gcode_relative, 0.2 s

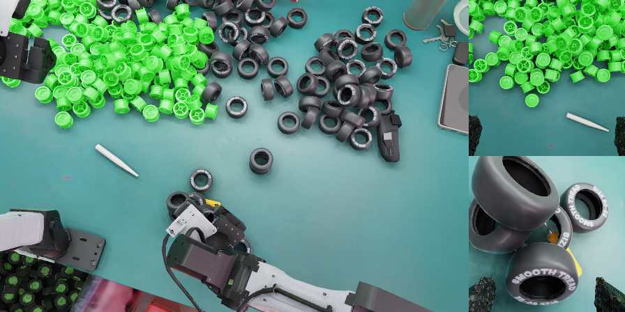R 123 14 41, 54 39 -75, 80 -51 32, 71. L 273 354 299, 46 0 -89, 0 -100 0, 94. Camera 9 -75 936, 28 8 -96, 27 -96 0

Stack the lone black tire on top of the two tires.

T1 G91 G1 X4.4 Y3.8 Z-6.6 A0.2 B0.2 C0.1 S70.3
